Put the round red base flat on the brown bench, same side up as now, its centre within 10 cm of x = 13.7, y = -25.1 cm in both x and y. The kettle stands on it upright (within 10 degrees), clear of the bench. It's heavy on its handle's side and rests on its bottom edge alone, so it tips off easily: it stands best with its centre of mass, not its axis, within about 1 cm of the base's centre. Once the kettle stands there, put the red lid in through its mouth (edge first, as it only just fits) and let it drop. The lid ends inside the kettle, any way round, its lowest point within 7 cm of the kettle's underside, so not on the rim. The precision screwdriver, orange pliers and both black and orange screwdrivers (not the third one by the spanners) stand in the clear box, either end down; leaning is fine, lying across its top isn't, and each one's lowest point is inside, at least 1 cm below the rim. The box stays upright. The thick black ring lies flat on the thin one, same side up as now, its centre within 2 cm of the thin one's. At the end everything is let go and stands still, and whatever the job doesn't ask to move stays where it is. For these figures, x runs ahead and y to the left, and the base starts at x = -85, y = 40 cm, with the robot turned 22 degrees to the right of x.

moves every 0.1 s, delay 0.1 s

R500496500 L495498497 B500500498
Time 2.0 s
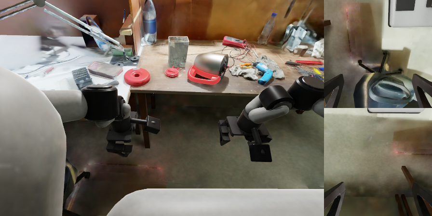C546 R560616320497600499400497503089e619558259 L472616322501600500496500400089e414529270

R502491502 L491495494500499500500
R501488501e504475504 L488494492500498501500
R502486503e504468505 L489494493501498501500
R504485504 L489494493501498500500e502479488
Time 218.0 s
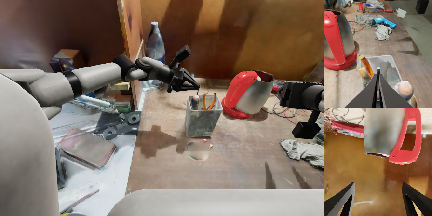C546 R596578344517554582402506517062e610504231 L531587358593533482484492402003e435546296

L501512500
L501512499
L501509499
L501508499
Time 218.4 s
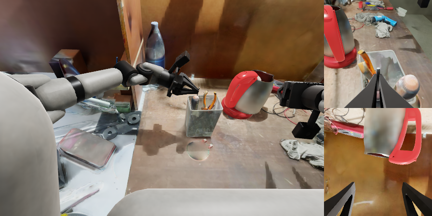C546 R596578344517554582402506517062e610504231 L531591359593533482484493402003e436548296

L501505499
L501504499
L501504499
L500505499
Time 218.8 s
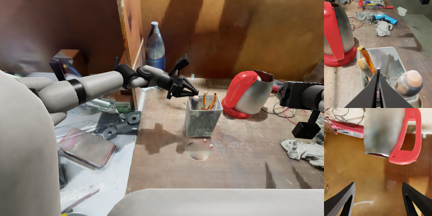C546 R596578344517554582402506517062e610504231 L531593358593533482484493402003e436550296

L500505499
L501505499
L501504499
L500502499501500500514
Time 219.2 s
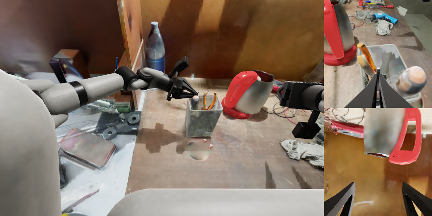C546 R596578344517554582402506517062e610504231 L531595359593533482484493402003e436551296

L500500499501500500509
L500499499500500500507
hold
hold
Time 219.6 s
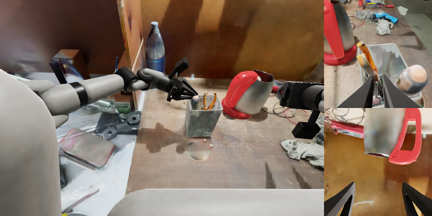C546 R596578344517554582402506517062e610504231 L531596358593533483484494402012e437551296

hold
hold
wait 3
L496494502
L493488503
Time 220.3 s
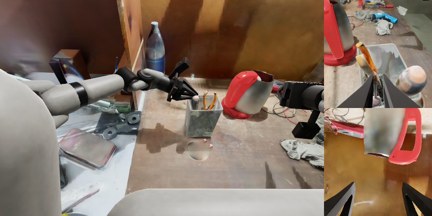C546 R596578344517554582402506517062e610504231 L531596358593533482484494402012e436550296

L487479505
L483470507
L477474506505502505500
L474484501508504511500
